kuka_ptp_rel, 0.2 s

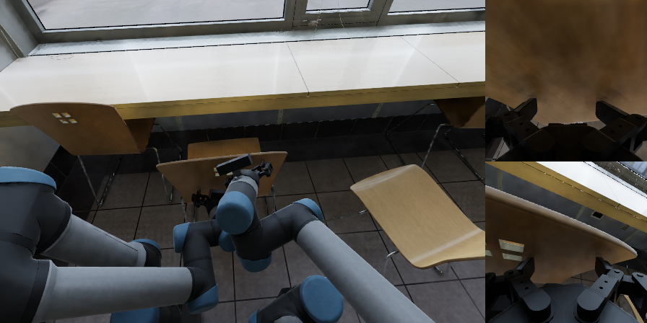R joints -157 -119 140 -162 -121 -6, 356 -93 34, 82 -21 -53, 2 -92 40, 85. L joints -259 -101 147 -121 -27 -81, 397 64 -150, 85 29 -44, 11 -91 -39, 85. Camera -90 -42 600, 65 -4 -76, -8 -100 -2

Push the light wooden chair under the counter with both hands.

R: PTP_REL {A1 -0.12, A2 1.93, A3 -1.09, A4 -0.70, A5 -0.03, A6 0.06}
L: PTP_REL {A1 2.42, A2 2.21, A3 0.35, A4 -7.89, A5 0.39, A6 6.09}
